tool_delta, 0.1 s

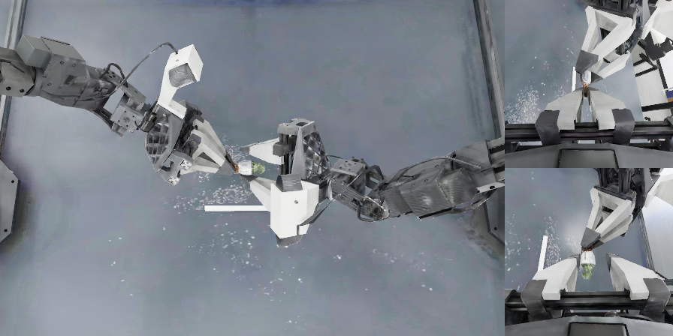R -2 682 216, -81 46 36, -1 -62 78, 38. L -51 688 213, 80 47 -37, 1 -63 -78, 5. Camera 788, -1 96 29, 100 1 0

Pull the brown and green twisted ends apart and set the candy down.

R489494494492499487501 L504494501491501487495
